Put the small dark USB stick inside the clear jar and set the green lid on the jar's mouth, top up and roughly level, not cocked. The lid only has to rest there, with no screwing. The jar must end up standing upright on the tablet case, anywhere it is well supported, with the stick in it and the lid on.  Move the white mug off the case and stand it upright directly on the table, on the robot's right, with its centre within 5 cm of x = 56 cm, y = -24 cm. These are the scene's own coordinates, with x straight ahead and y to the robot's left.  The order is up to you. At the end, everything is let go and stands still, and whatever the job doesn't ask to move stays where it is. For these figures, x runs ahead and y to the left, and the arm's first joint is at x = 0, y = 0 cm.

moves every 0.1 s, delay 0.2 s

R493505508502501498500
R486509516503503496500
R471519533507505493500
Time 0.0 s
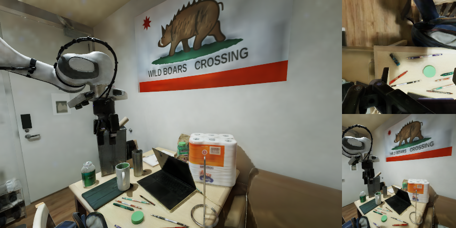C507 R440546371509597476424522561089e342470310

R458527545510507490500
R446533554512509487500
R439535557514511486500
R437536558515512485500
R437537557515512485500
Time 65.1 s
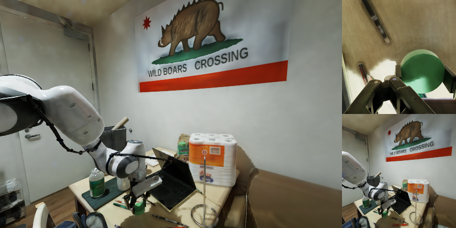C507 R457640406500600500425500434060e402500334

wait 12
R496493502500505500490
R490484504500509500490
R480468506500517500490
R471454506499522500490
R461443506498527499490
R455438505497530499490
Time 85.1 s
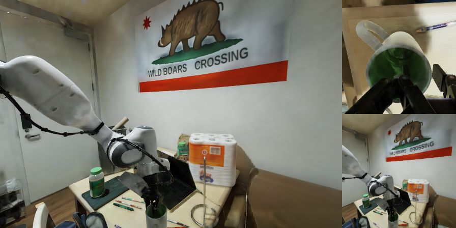C507 R477618380504600498425504566040e390487329

R499502500
hold
hold
hold
R498499500
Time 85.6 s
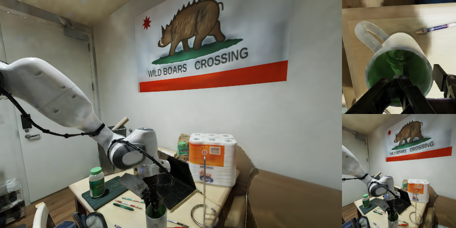C507 R477619380503600498425504566040e391488329

R498499499
R499490499
R499481499
R499470499
R498461499
R496453500
R494448501
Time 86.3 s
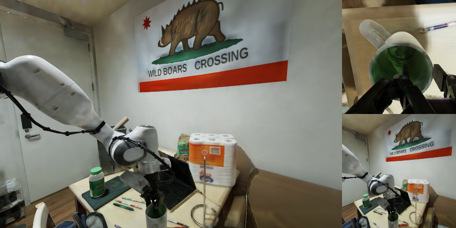C507 R478615379503600497425504566040e390487329

R492453502
R491461503
R491476503
R491488503
R492496504
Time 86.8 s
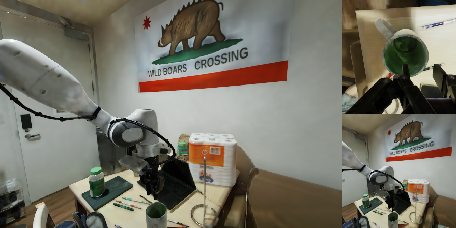C507 R479600379504600495425506566040e383483327

R492499504
R492499504
R493499504
R494499503
R495499500
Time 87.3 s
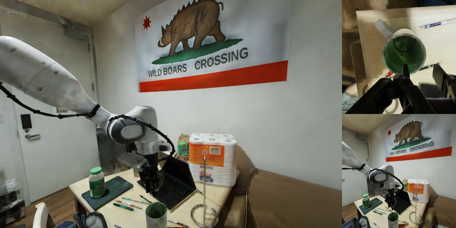C507 R478598379504600496425505566040e382482327

R497499498
R497499497
R498499497
R499499498
hold
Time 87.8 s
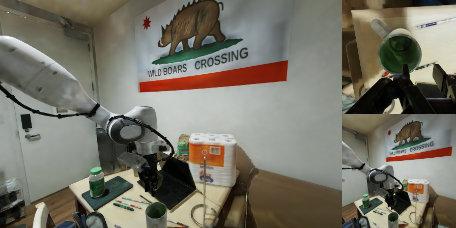C507 R477598380502600497425503566040e382481327

hold
hold
hold
hold
hold
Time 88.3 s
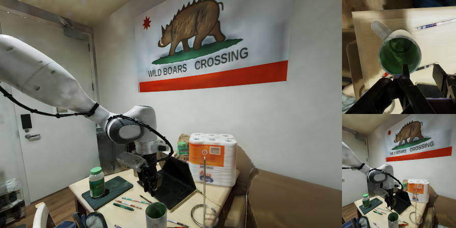C507 R476597379502600497425504566040e381481327

hold
hold
hold
hold
hold
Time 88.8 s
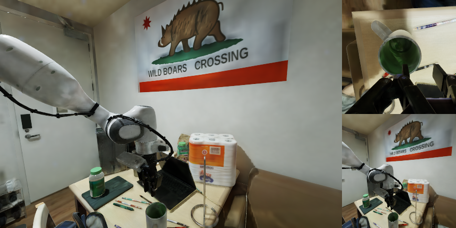C507 R476598379502600497425504566040e381481327

hold
hold
hold
hold
hold
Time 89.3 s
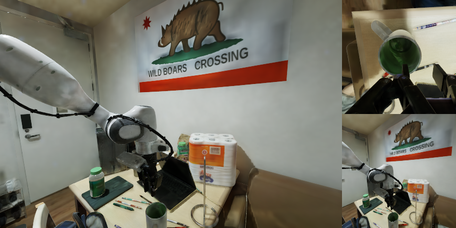C507 R476597379502600497425504566040e381481327

done
